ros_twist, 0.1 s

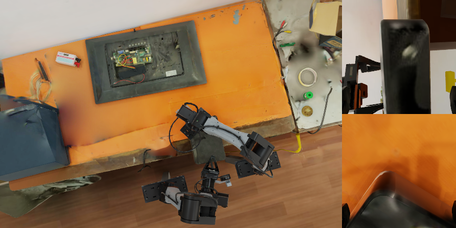R 263 18 35, 5 2 -100, 55 -84 1, 98. L 77 -17 26, 89 -41 -19, -18 6 -98, 97. Camera 185 155 1408, 11 -3 -99, -25 -97 0

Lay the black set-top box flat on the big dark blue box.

right_twist: {linear: {x: 0.001, y: 0.002, z: 0.003}, angular: {x: -0.01, y: 0.03, z: -0.02}}
right_gripper: {position: 0.098}
left_twist: {linear: {x: 0.000, y: 0.000, z: 0.000}, angular: {x: 0.00, y: 0.00, z: 0.00}}
left_gripper: {position: 0.098}
